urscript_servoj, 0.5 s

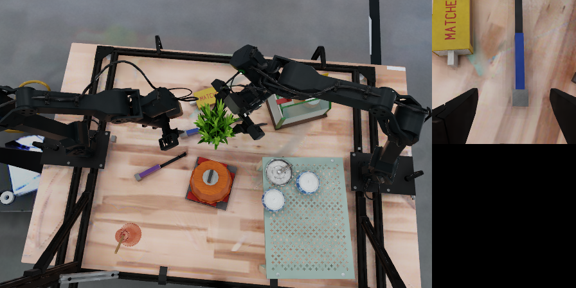R joints -19 109 93 -30 -49 -40, 37 39 249, -56 67 -49, -76 -65 -1, 50. L joints 16 72 39 -23 -2 -4, 89 163 104, 18 -50 -85, -94 -35 1, 60. Camera -200 25 1005, 25 2 -97, 9 -100 1
servoj([-0.3393, 1.9072, 1.6176, -0.5320, -0.8536, -0.6913]) # right
rq_move(94) # right
servoj([0.2713, 1.2639, 0.6816, -0.4017, -0.0345, -0.0614]) # left
rq_move(63) # left

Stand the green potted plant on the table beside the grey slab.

servoj([-0.4276, 2.2870, 1.6151, -0.5281, -1.0250, -1.1529]) # right
rq_move(133) # right
rq_move(62) # left
